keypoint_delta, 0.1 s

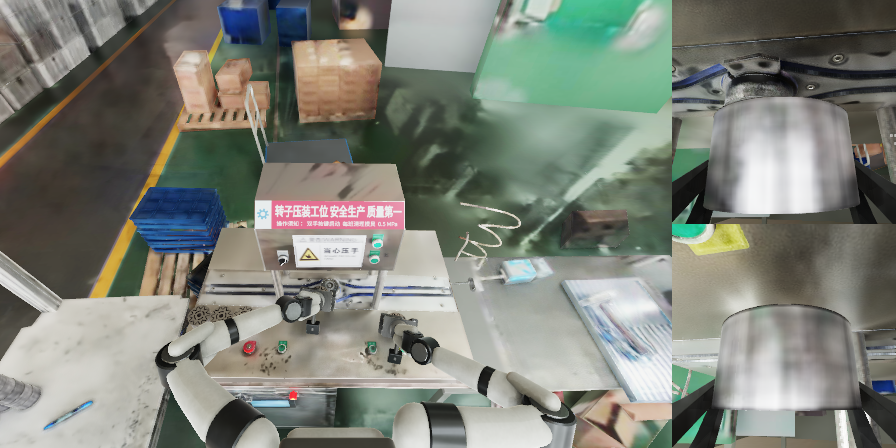R 231 1003 481, 12 75 65, -98 0 19, 75. L -39 967 558, 8 76 65, -99 0 12, 75. Camera 1074, 2 73 68, 100 -2 0

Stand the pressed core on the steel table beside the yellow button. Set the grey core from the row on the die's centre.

R534509504463494512543495498 L522493526545494502464495508
